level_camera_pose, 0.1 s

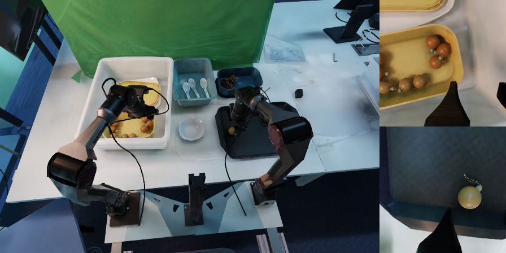R 207 815 487, 0 100 -2, 26 -1 -96, 64. L -186 700 465, 12 95 28, 98 -8 -15, 51. Camera 893, 0 86 51, 100 1 0
R552704372500600498526499404064 L454675366512595528598492485051

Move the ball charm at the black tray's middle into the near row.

R551714373500600497526498404064 L446686370519596523595489470052
